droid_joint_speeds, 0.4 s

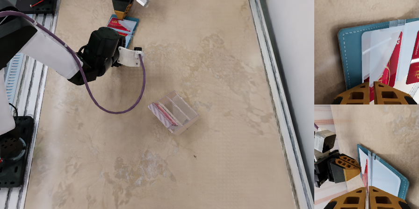R joints 41 110 40 39 -27 76, 286 43 51, 28 84 -46, -17 -43 -89, 0. L joints -3 113 62 -51 41 17, 276 180 19, -20 -65 -74, -22 -70 68, 0. Camera 382 -537 753, 2 44 -90, 100 -3 1

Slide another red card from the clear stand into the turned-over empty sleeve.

[-0.02, 0.07, 0.09, -0.09, -0.09, -0.08, 1.00, 0.00, 0.00, 0.00, 0.00, 0.00, 0.00, 1.00]
